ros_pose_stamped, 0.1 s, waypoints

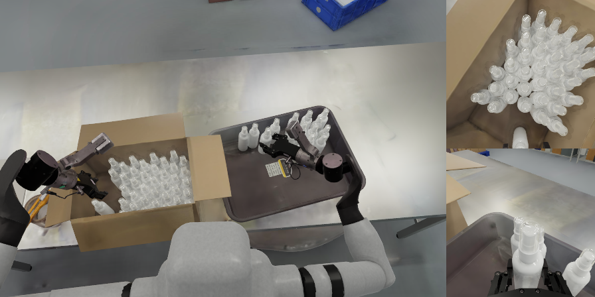R 492 -204 147, 63 68 -37, 73 -69 -2, 38. L 334 343 243, 16 -24 -96, -81 -59 1, 51. Camera -39 -18 1206, 44 -3 -90, -8 -100 -1
right_pose: {position: {x: 0.4915, y: -0.2041, z: 0.1467}, orientation: {x: -0.764, y: -0.323, z: -0.510, w: 0.230}}
right_gripper: {position: 0.0379}
left_pose: {position: {x: 0.3339, y: 0.3433, z: 0.2434}, orientation: {x: 0.881, y: -0.450, z: 0.128, w: 0.069}}
left_gripper: {position: 0.0507}

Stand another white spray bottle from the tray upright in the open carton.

right_pose: {position: {x: 0.4792, y: -0.1822, z: 0.2145}, orientation: {x: -0.742, y: -0.352, z: -0.515, w: 0.244}}
right_gripper: {position: 0.0000}
left_pose: {position: {x: 0.3456, y: 0.3172, z: 0.2620}, orientation: {x: 0.874, y: -0.447, z: 0.168, w: 0.088}}
left_gripper: {position: 0.0506}
